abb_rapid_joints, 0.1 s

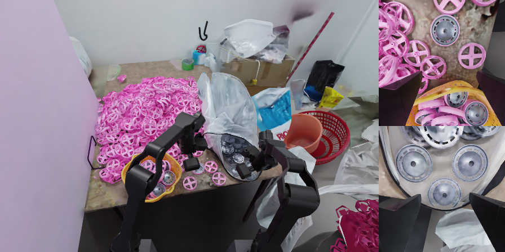R joints -10 103 66 -45 -5 -32, 342 -274 43, 16 7 -98, 39 -92 0, 67. L joints -30 121 109 -77 0 46, 358 30 111, 1 -1 -100, -97 -26 -1, 75. Camera -124 31 836, 69 -1 -72, 0 -100 2
T_ROB_R: MoveAbsJ [-9.9,102.8,65.9,-44.8,-5.3,-32.1], vmax, fine, tool0;
T_ROB_R: g_MoveTo 67.3;
T_ROB_L: MoveAbsJ [-29.7,121.3,108.7,-76.8,0.0,45.7], vmax, fine, tool0;
T_ROB_L: g_MoveTo 75.1;

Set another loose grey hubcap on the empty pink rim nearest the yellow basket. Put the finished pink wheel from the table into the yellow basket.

T_ROB_L: MoveAbsJ [-33.4,132.2,114.7,-72.6,0.1,42.1], vmax, fine, tool0;
T_ROB_L: g_MoveTo 75.8;
